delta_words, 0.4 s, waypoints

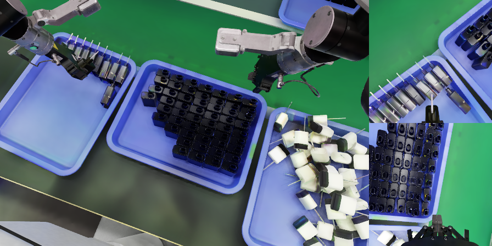R 163 556 322, -25 93 27, 17 -24 96, 0. L -280 640 400, 24 96 17, 53 2 -85, 23. Camera 763, 0 94 35, 100 0 0

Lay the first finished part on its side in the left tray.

L left 100 down 44 near 50 tipnear 10 ccw 22 tipleft 9 close 23
